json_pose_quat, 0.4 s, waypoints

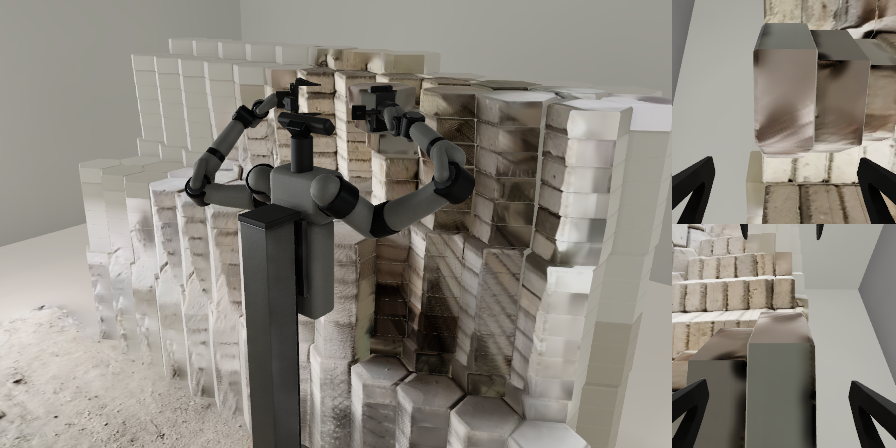R 394 52 1432, 42 91 0, 0 0 100, 89. L 384 264 1432, 71 -70 0, 0 0 -100, 90. Base. Camera -1121 -1105 1740, 71 61 -34, 65 -76 0
{"right": {"position": [0.394, 0.052, 1.432], "rotation": [0.153, 0.155, 0.689, 0.691], "gripper": 0.089}, "left": {"position": [0.384, 0.264, 1.432], "rotation": [0.273, -0.275, 0.652, -0.652], "gripper": 0.090}, "base": [0.000, 0.000, 0.000]}

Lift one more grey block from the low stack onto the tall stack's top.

{"done": true}
